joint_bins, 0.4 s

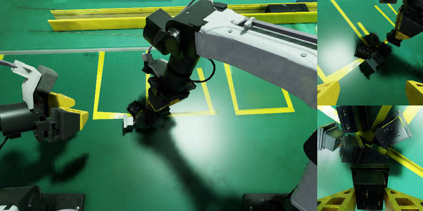R joints 42 118 99 -71 -20 12, 255 2 100, -23 26 -94, 48 -81 -34, 27. L joints 3 51 38 -45 47 18, 213 200 171, 41 -71 -57, -59 -68 43, 71. Camera 52 13 563, 39 0 -92, 0 -100 0

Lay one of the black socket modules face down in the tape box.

108 122 125 118 135 119 0 128 128 128 128 128 128 190
